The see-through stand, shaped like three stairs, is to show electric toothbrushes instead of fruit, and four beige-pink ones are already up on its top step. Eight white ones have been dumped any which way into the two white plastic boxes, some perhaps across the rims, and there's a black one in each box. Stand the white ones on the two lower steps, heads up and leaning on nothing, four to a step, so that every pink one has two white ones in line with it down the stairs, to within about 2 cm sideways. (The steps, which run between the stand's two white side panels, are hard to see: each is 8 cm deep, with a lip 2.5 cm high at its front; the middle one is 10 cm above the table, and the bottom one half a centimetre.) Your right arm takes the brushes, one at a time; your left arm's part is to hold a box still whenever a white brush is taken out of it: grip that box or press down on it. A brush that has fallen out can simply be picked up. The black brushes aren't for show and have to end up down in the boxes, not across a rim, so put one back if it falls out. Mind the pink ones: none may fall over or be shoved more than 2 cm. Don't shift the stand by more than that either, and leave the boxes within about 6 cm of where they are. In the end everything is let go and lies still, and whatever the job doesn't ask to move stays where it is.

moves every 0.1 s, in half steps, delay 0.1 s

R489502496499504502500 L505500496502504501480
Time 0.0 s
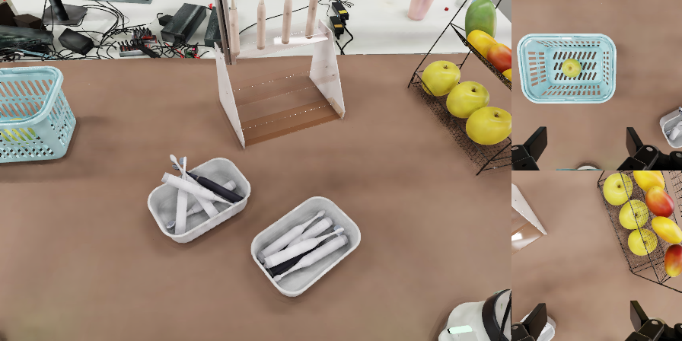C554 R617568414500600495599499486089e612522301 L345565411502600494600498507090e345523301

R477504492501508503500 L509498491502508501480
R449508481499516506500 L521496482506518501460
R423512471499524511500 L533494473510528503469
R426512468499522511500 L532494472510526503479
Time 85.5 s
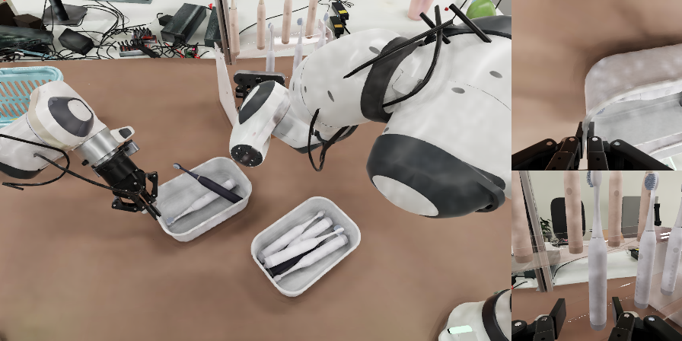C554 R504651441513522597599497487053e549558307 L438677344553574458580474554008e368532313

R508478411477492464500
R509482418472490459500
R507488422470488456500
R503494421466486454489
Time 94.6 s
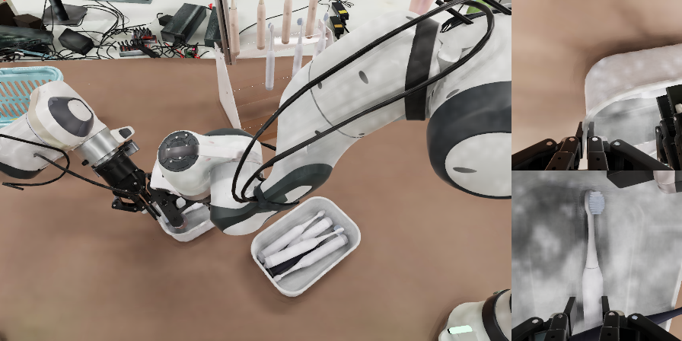C554 R465685361499594534440472575030e554551308 L438677344553574458580474554008e368532313

R494526503
R492516502500502500470
R496510500500502500470 L498504499
R498510499499502497472 L498504499
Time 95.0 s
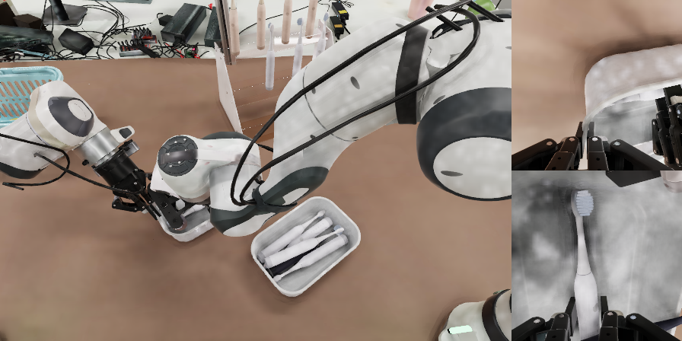C554 R465688362499594535441472575026e553553308 L438677345553574458580474554008e368532313

R499508497499500497476 L498504499
R499508497499500497476
R502508497499500497476
R502508497
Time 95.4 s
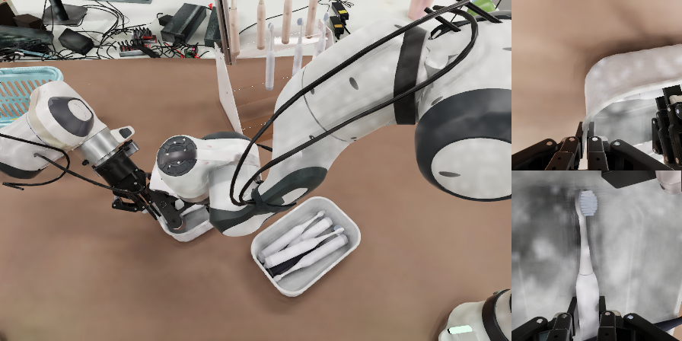C554 R464688362499594535441471575023e553553309 L438677345553574458580474554008e368532313

R502508497
R502508497
R502508497
R502502492496500500490
R503494490494498503490
R501484482487494511490
R499474477479490521490
R496462461475484529490
R492450445469480535490
R486440426470478538490
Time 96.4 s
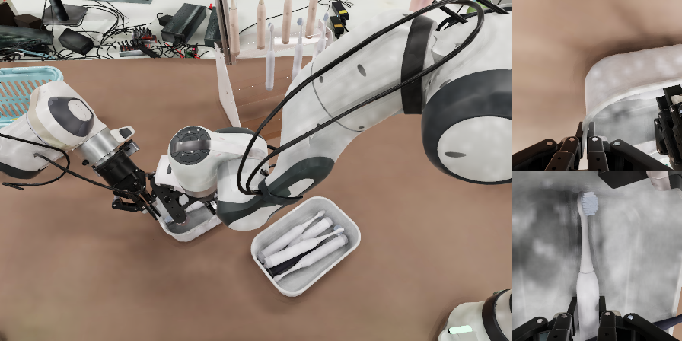C554 R464688362491595528441472575023e556552312 L438677344553574458580474554008e368532313

R482432410470476538490
R472428395473474536490
R464426384476472535490
R500500500500500500490 L501502507
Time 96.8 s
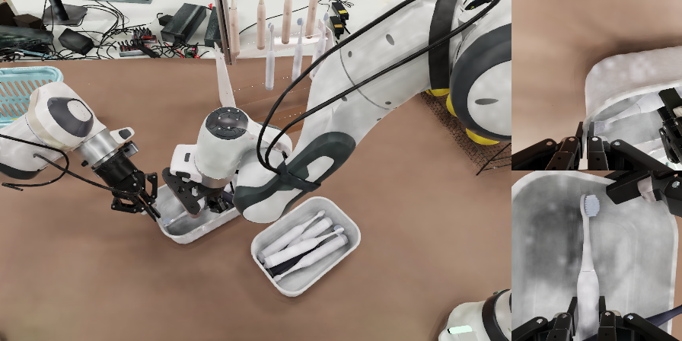C554 R464685358476596515440473575023e564549319 L438677343553573457580474554008e368532313

R500500500500500500490 L501504507
R502504513 L501504510
R504500509 L501502510
R502498508 L501502510
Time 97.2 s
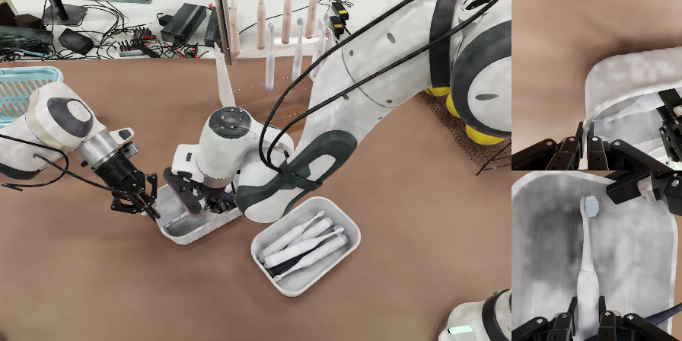C554 R464685358475596514440473575023e564549320 L438677343553573457580474554008e368532313

R503498506 L500504509
R503496506 L501502510
R503496506 L500502509
R503496506501500498514 L500502509
R503496504500500500507 L500504509
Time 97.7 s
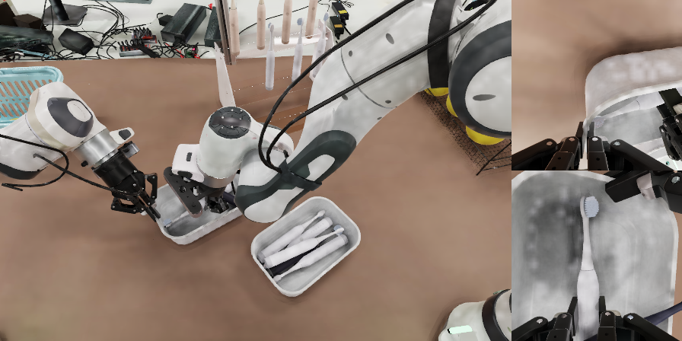C554 R464686358475596514440473575023e564550320 L438677343553573457580474554008e368532313

R503494504500500500507 L501504507
R500492500 L500502504
R498490499 L500502504
R498490499
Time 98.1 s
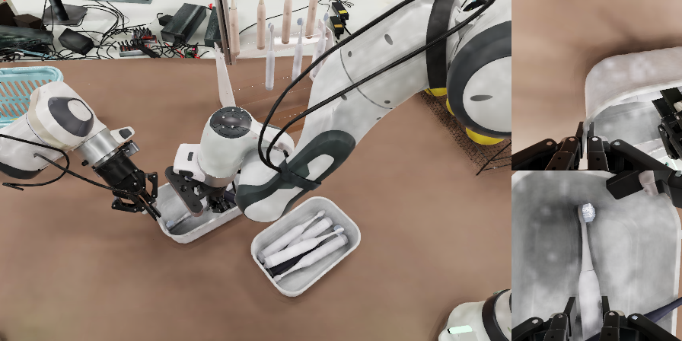C554 R464686359475596514441474576030e564550321 L438677344553573458580473554008e368532313

R498490499
R500490500
R503492499
R503494499
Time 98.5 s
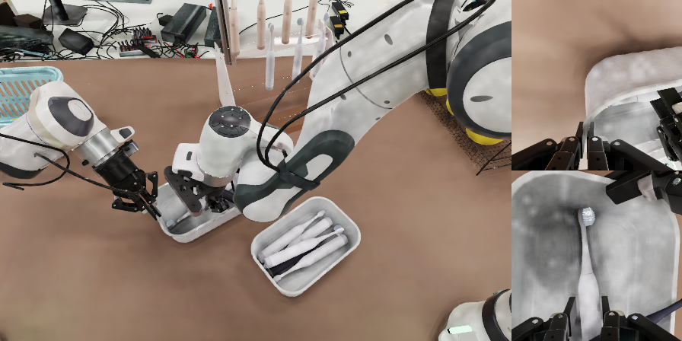C554 R463686359475596514440473575030e564550320 L438677344553574458580473554008e368532313

R505496498
R505498498
R505500498502500497500
R506502497504500493500
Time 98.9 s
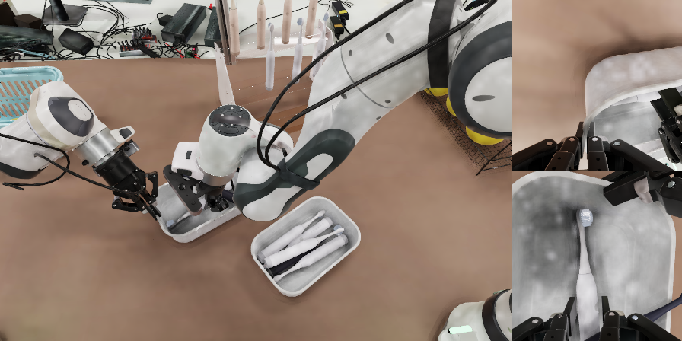C554 R463685359475596514440473575030e564549320 L438677344553574458580473554008e368532313

R506506497506500485500
R505508498510500478500
R502508501513500473500
R497510505515502469500
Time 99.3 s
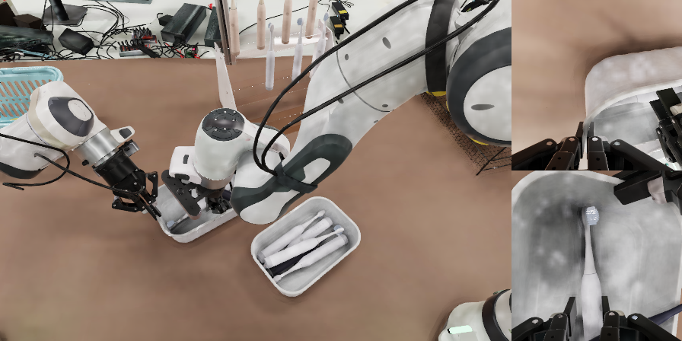C554 R464686358480597516437475573030e562549318 L438677344553574458580473554008e368532313

R498512508517502470500
R496516511517504470500
R494520515513504477500
R493522517512504482500
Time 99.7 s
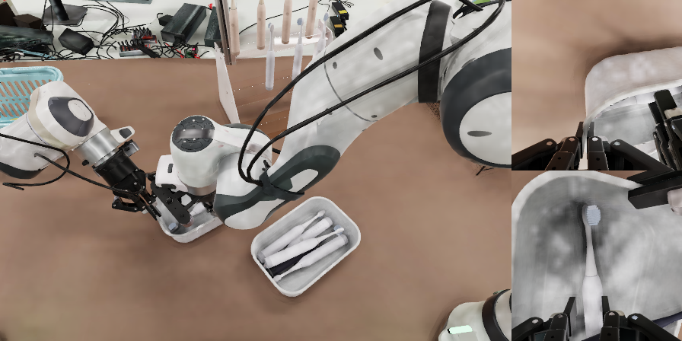C554 R465685356493597522433479571030e559550313 L438677344553574458580473554008e368532313

R492524518509504489500
R494522519507504492500
R495520518505506496500
R497518517505506496500
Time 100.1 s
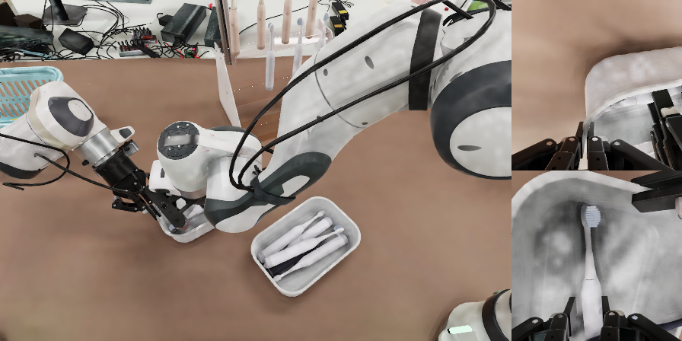C554 R464686357498597524432481570030e556551312 L438677344553574458580473554008e368532313

R496516516505504496469
R496516511504504497469
R494512506501502498472
R497510501500502500476
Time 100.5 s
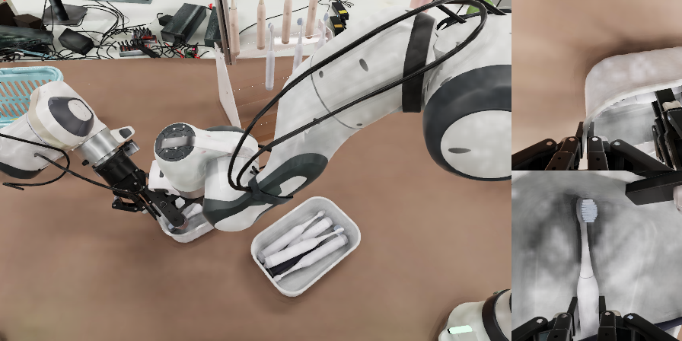C554 R464687359500596526433480571023e555553312 L438677344553574458580473554008e368532313

R499510497498500499476
R500510496498500499477
R502510497
R502510497
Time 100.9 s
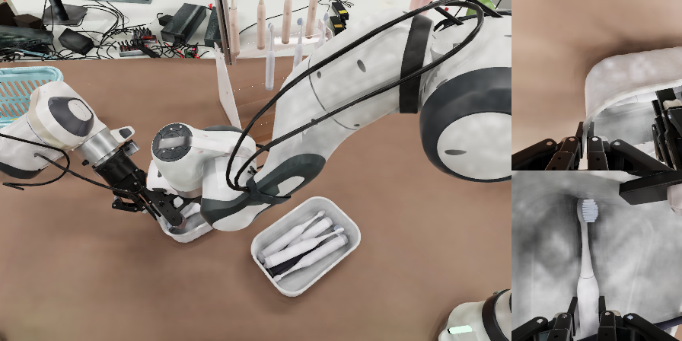C554 R464687359500596527433480572023e555553312 L438677344553574458580473554008e368532313

R503510495
R503510495
R503506495495498504490
R503502495494498506490
R506492494488496514490
R508484493482494520490
R511474492475490528490
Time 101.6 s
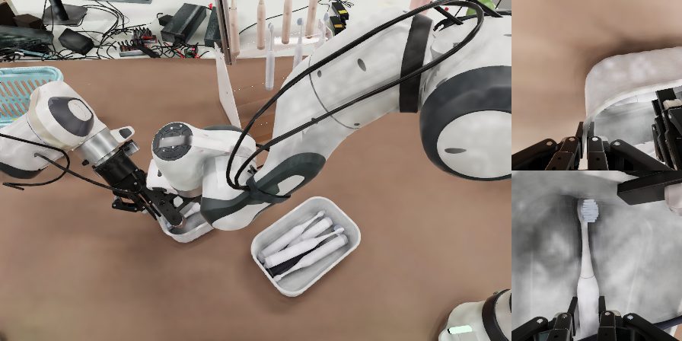C554 R463687360499597526433480572023e556553314 L438677344553574458580473554008e368532313

R514464487472488530490
R517456482471488532490
R517450477473488533490
R510448466474488531490
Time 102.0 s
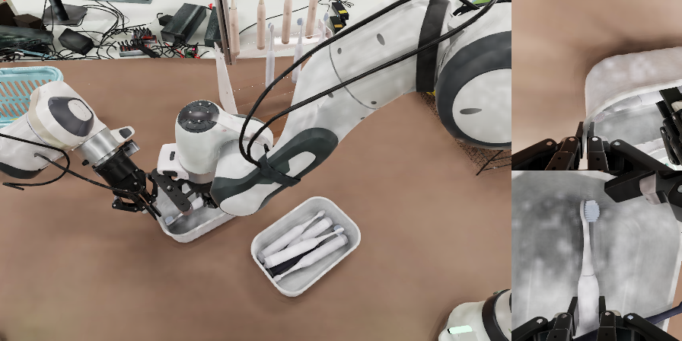C554 R463685360487598513434481573023e562552320 L438677344553574458580473554008e368532313

R503448458476488530490
R491452447480488528490
R482454442484490525490
R473460441489490519490
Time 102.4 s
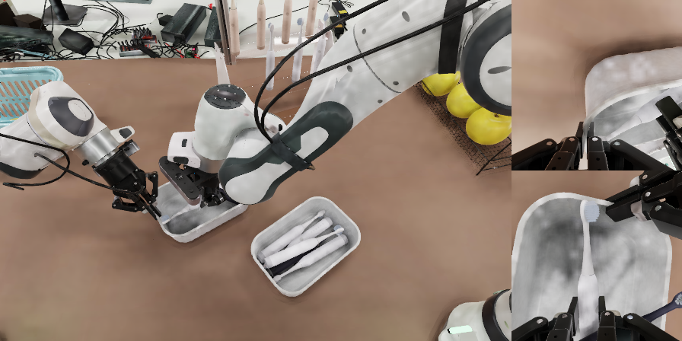C554 R461681356474597500434482573023e569550326 L438677345553574458580473554008e368532313

R466464442492492514490
R461462446496492511490 L498502499
R458460449499494511490 L497502498
R462438461500496509490 L497502498
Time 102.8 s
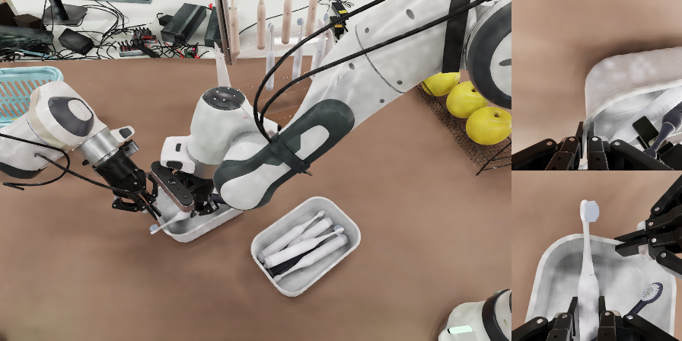C554 R456678347470595495432483572023e570550326 L438677345553574458580473554008e368532313

R465416472501498507490 L497502498
R478392486502500505490 L497502498
R493374496 L497502498
R506382501 L497502498
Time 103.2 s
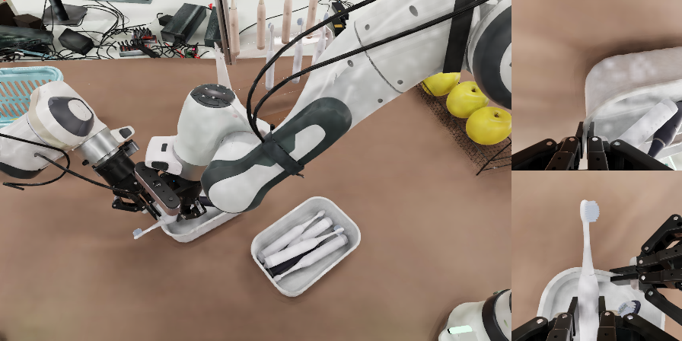C554 R450671342467594493432481571023e570549324 L438677345553574458580473554008e368532313

R517398503 L497502498
R521430503 L497502498
R523454499 L497502498
R522470498 L497502498
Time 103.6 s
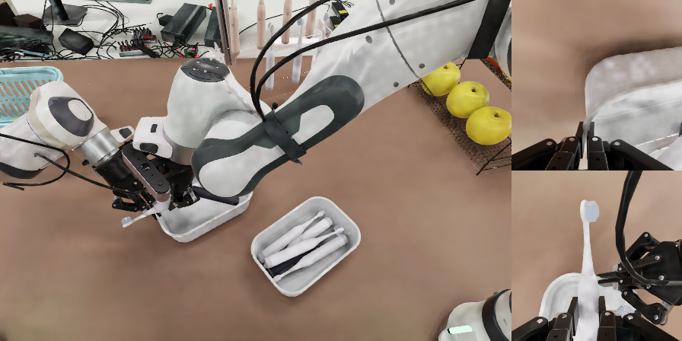C554 R448659343466594494433481572023e572544321 L438677345553574458580473554008e368532313

R523476497 L497502498
R521476496 L497502498
R521476496 L497502498
R520478497 L497502498
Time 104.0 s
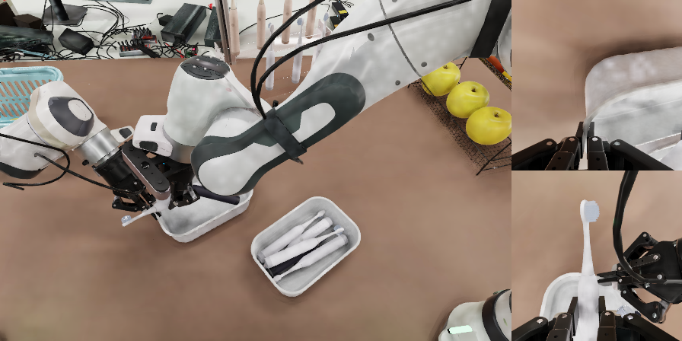C554 R448659343466594494433481572023e573543321 L438677345553574458580473554008e368532313

R520482497 L497502498
R514488499 L497502498
R510494499 L497502498
L497502498
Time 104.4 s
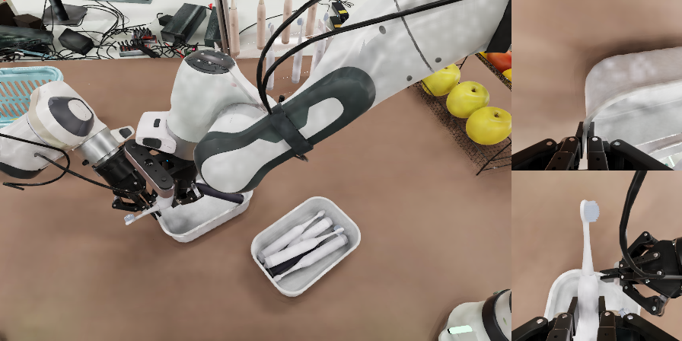C554 R451656342467594494432481571023e575541319 L438677345553574458580473554008e368532313

L497502498
R495504502 L497502498
R492504502 L497502498
R492502502 L497502498
